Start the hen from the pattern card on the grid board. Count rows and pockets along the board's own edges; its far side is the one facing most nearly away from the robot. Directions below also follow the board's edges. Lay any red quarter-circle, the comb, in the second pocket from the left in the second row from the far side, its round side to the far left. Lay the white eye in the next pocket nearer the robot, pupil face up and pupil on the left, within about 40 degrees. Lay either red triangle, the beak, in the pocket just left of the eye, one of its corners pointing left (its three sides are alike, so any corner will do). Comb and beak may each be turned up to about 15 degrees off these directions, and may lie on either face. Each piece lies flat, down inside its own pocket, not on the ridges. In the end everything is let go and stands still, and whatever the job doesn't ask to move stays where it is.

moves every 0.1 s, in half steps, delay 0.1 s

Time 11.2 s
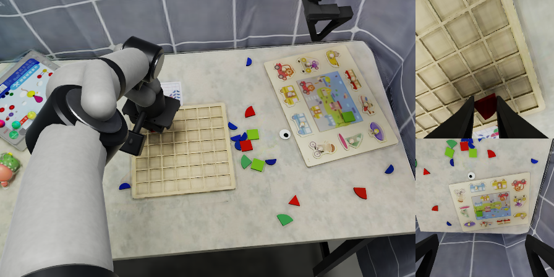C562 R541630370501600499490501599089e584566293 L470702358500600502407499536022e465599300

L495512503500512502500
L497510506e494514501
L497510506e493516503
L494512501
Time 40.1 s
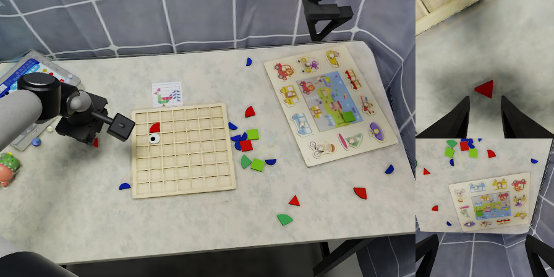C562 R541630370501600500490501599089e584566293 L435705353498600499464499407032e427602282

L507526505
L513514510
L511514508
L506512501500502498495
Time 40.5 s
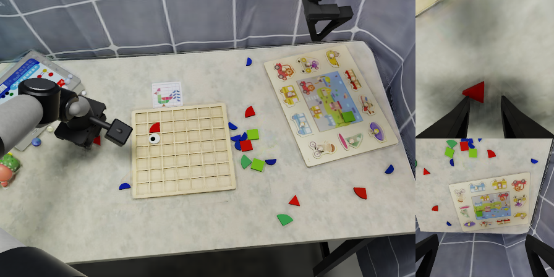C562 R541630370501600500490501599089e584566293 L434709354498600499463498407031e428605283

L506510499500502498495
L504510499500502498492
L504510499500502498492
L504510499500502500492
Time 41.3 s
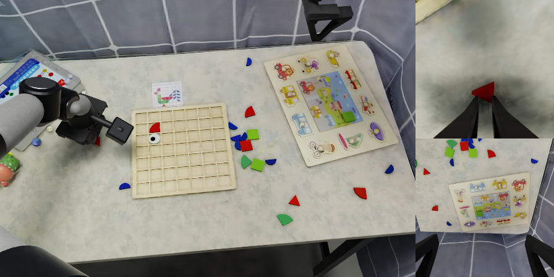C562 R541630370501600500490501599089e584566293 L435709355499600501463500407013e429605283

L501508494498500500495
L503482492498500500495
L505456491498500500495
L507460497500502500495
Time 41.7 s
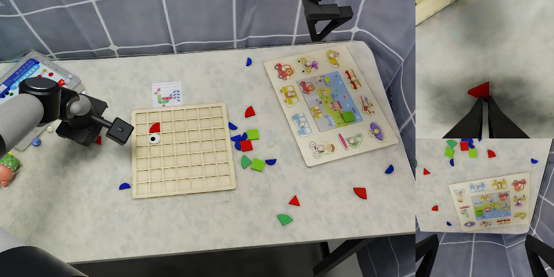C562 R541630370501600500490501599089e584566293 L436708353500600499462499408003e428605283

L492468513
L492478513
L492484511
L492482513504498501506
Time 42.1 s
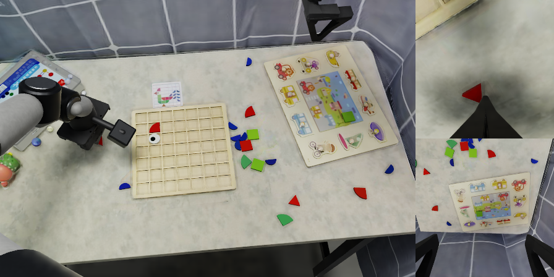C562 R541630370501600500490501599089e584566293 L437706352500600498461498408000e427603282

L497486510
L499490506
L501494504
hold
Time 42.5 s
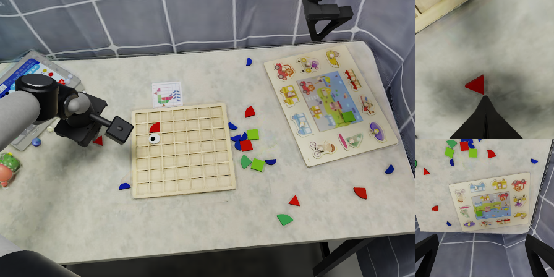C562 R541630370501600500490501599089e584566293 L436705353499600500461499408000e427602282

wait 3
L507502505500494500518
L515504510500490500518
L517508510500494500530
L519512511498500500520
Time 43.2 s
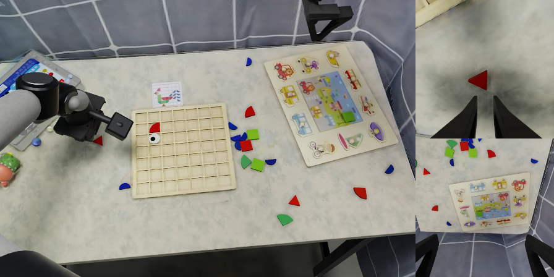C562 R541630370501600500490501599089e584566293 L436704354499600500466500406021e427602282

L511516508498500500511
L504524499
L501526494
L503522496
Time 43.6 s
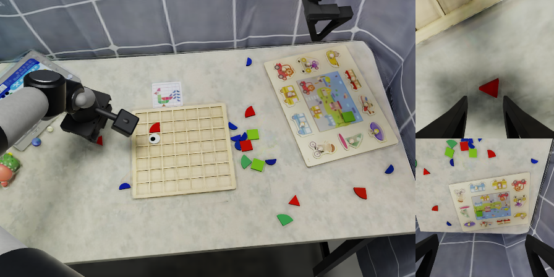C562 R541630370501600500490501599089e584566293 L438706356499600500467500406036e429604284

L504518501
L502516500
L502518498
L502516498
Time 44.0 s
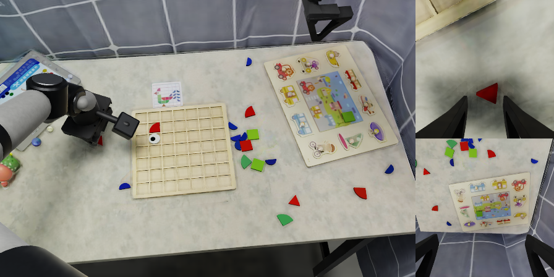C562 R541630370501600500490501599089e584566293 L437708356499600499467499405036e429605284

L504512501
L506508501
L506508501
L504506501
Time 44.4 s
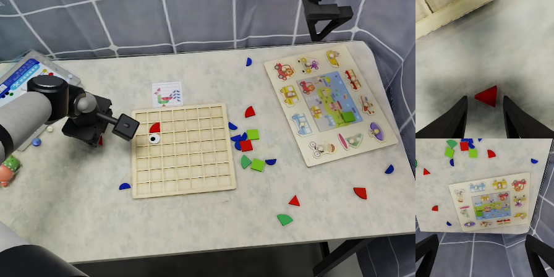C562 R541630370501600500490501599089e584566293 L437709356499600499467498405036e430606284

L504506501
L502506498
L502504500
hold
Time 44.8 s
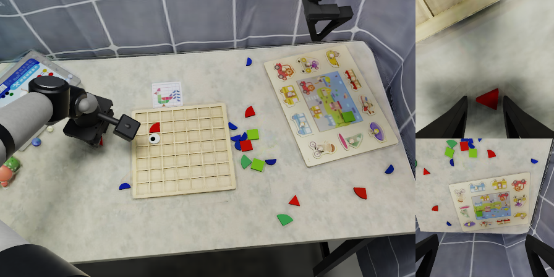C562 R541630370501600500490501599089e584566293 L438710356499600499467499406036e430606284

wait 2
L500502500500500500495
L500500500500500500495
L500500498500500500492
L498500498500500500492
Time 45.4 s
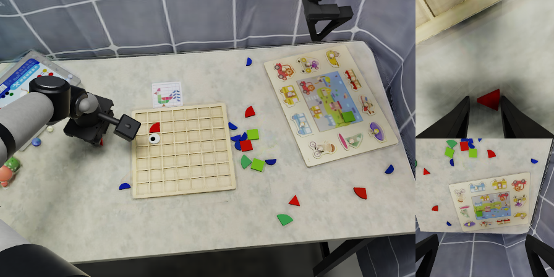C562 R541630370501600500490501599089e584566293 L438710356499600499467499406030e430607285

L498500498500500500492
L498500498500500500492
L500500500500500500492
L500500500500500500492
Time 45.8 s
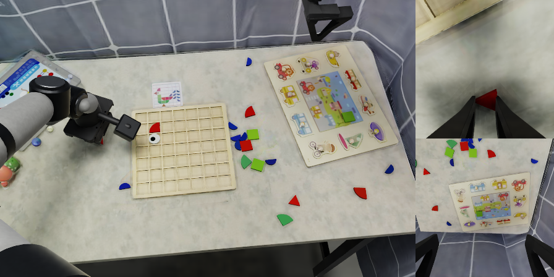C562 R541630370501600500490501599089e584566293 L438710356499600499467499406020e430607285

L500500500500500500495
L500500500500500500495
L500492500500500500506
L500484500
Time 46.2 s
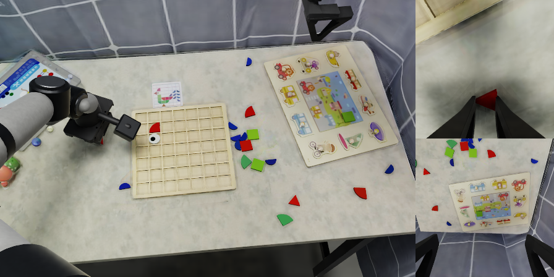C562 R541630370501600500490501599089e584566293 L438710356499600499467499406019e430606284

L506468501
L506456501
L499464504
L493482503
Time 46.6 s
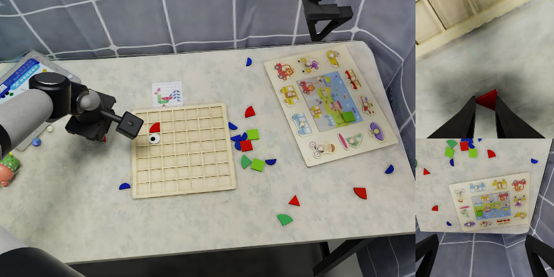C562 R541630370501600500490501599089e584566293 L440705356500600500465500406019e429604283

L492496497
L496498497
L496498497
L496498497
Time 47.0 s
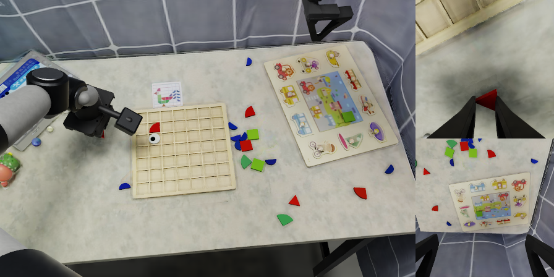C562 R541630370501600500490501599089e584566293 L440704357500600501466501406019e429603283

L496500497
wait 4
L513488496
L525478493500504500500
L550472491500508500500
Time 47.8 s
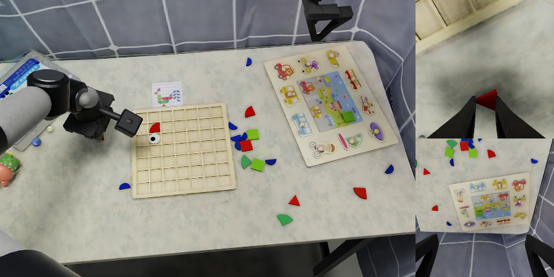C562 R541630370501600500490501599089e584566293 L441704355499600499466499406019e428602283

L564472493502506500500
L574482488502508500500
L570490490502508500500
L545494496502506498500
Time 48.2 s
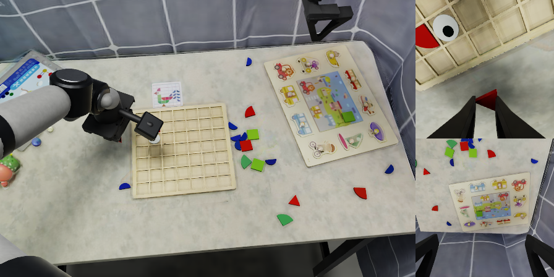C562 R541630370501600500490501599089e584566293 L452700352498600499463499407019e428598282

L546498502502506498500
L546502502502506498500
L554504502502508498500
L538502503
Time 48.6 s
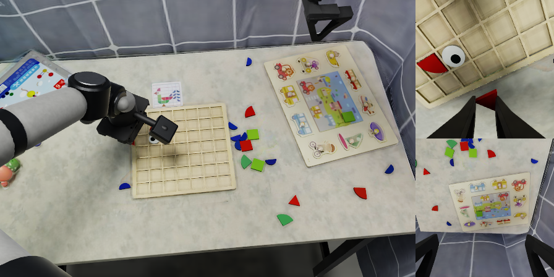C562 R541630370501600500490501599089e584566293 L459700351499600499460499408019e430598284

L521510507
L515516510500504500500
L516516512
L515514510
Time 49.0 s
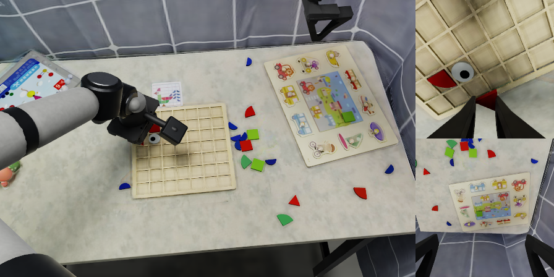C562 R541630370501600500490501599089e584566293 L462702351498600499459498409019e432600285

L512508512
L508508513
L505510511
L507510511
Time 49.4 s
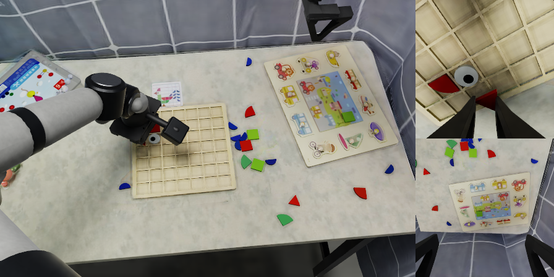C562 R541630370501600500490501599089e584566293 L463704353498600499459498409019e433602287

L507508511
L509504509
L509502507
L509500507
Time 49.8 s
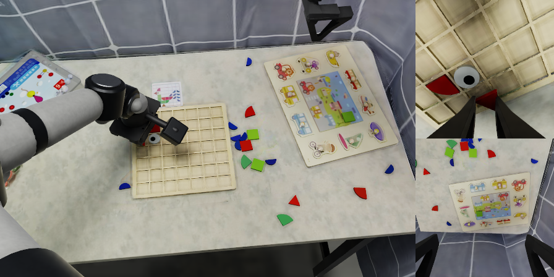C562 R541630370501600500490501599089e584566293 L462706353498600498459498409019e433603287

L509500507
L507500505
L507498505
L505498505
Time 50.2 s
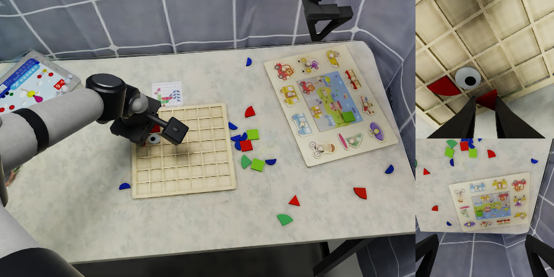C562 R541630370501600500490501599089e584566293 L463706354498600499458498409019e434603287

L506500503
hold
hold
hold
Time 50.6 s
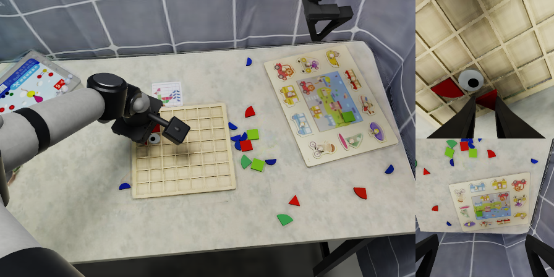C562 R541630370501600500490501599089e584566293 L464706354499600499458498409019e434604287

hold
L497502504
L497506506
L499508508
L501510508
L501506506
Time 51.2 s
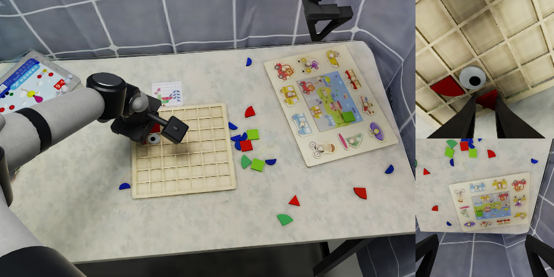C562 R541630370501600500490501599089e584566293 L463707355498600499458498409019e434604288

L502502502
hold
hold
hold
L502500502502502498514
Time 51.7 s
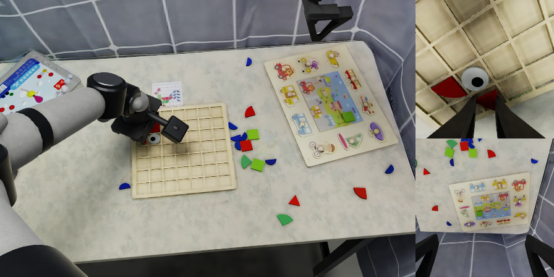C562 R541630370501600500490501599089e584566293 L463708356498600499458498409019e435605288

L500500500500502498509
hold
hold
hold
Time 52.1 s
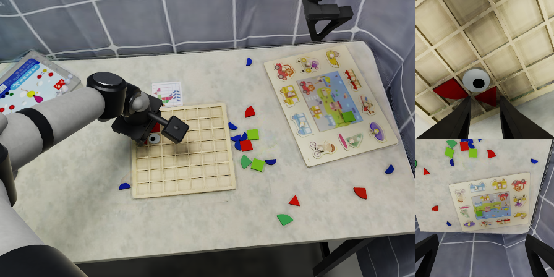C562 R541630370501600500490501599089e584566293 L463708356499600499457499410029e435605288

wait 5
L502492500
L502482500
L502456500502500502507
L502432500502500502507
L499424504502500502510
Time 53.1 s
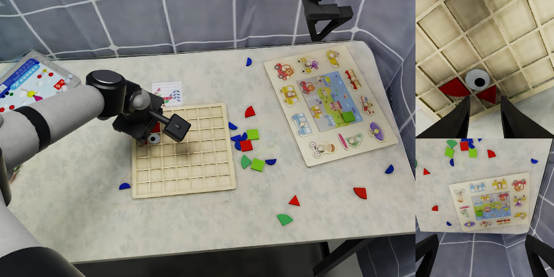C562 R541630370501600500490501599089e584566293 L465703355500600500456500410032e434603287

L494432501500498502507
L492464497
L494486497
L496498497
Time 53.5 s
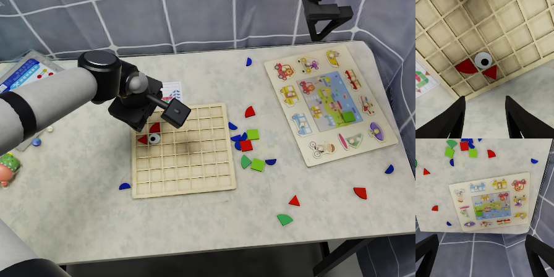C562 R541630370501600500490501599089e584566293 L465692357500600501456501410040e432596286

L499500496
L497500495
L499500496
L499500496
hold
